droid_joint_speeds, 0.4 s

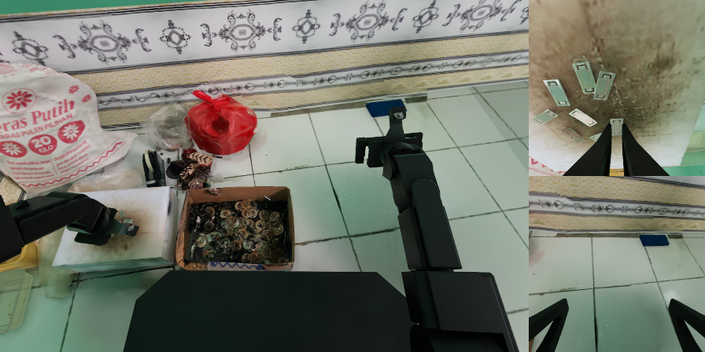R joints -6 9 -1 -90 0 2 39, 611 -277 352, 85 -10 -52, -1 -99 17, 99. L joints 32 -47 -76 52 -14 -43 -13, 423 493 136, 3 24 -97, -99 10 0, 10. Torso joints 294. Base. Camera 218 25 835, 50 0 -86, 1 -100 1

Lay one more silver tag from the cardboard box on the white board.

[0.00, 0.00, 0.00, 0.00, 0.00, 0.00, 0.00, 0.01, 0.00, 0.02, -0.01, -0.02, -0.01, 0.00, -0.01, 0.92, 0.000, 0.000, 0.000, 0.000]
